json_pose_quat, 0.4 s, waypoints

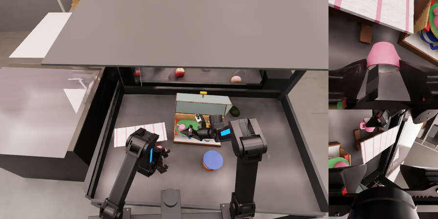R 391 -80 302, 30 80 -53, -17 59 79, 71. L 369 70 119, 66 -22 -72, 18 -88 44, 50. Camera -84 30 1219, 57 0 -82, -3 -100 -2
{"right": {"position": [0.391, -0.080, 0.302], "rotation": [0.175, -0.009, 0.874, 0.453], "gripper": 0.071}, "left": {"position": [0.369, 0.070, 0.119], "rotation": [0.182, 0.912, 0.167, 0.329], "gripper": 0.050}}

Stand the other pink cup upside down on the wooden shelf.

{"right": {"position": [0.388, -0.047, 0.309], "rotation": [0.055, 0.038, 0.842, 0.535], "gripper": 0.072}, "left": {"position": [0.382, 0.026, 0.235], "rotation": [0.327, 0.864, 0.003, 0.383], "gripper": 0.037}}
